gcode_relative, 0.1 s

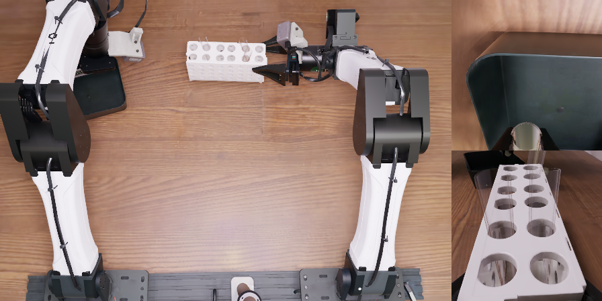R 478 -79 72, 9 98 -16, 100 -9 -1, 52. L 465 277 71, -1 25 -97, -96 -26 -5, 14. Camera 44 -11 906, 26 1 -97, -1 -100 -1

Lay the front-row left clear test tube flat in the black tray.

T1 G91 G1 X0.0 Y0.0 Z0.0 A0.0 B0.0 C0.0 S11.1
T2 G91 G1 X-0.4 Y-0.2 Z-0.5 A0.0 B0.0 C0.0 S0.0
